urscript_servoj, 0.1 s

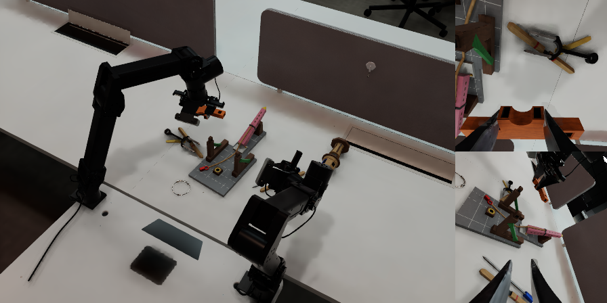R joints -5 66 31 -4 -62 -86, 278 -174 151, 42 85 -31, 70 -8 71, 21. L joints -27 113 108 -74 -7 147, 386 133 137, 17 1 -99, -12 99 -1, 48. Camera -491 -472 1125, 58 33 -74, 50 -86 0
servoj([-0.0901, 1.1473, 0.5391, -0.0698, -1.0811, -1.5002]) # right
rq_move(193) # right
servoj([-0.4671, 1.9753, 1.8814, -1.2856, -0.1197, 2.5681]) # left
rq_move(116) # left

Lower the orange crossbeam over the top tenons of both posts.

servoj([-0.0901, 1.1491, 0.5391, -0.0700, -1.0831, -1.5005]) # right
rq_move(192) # right
servoj([-0.5589, 1.9625, 1.9056, -1.3405, -0.1332, 2.5278]) # left
rq_move(246) # left
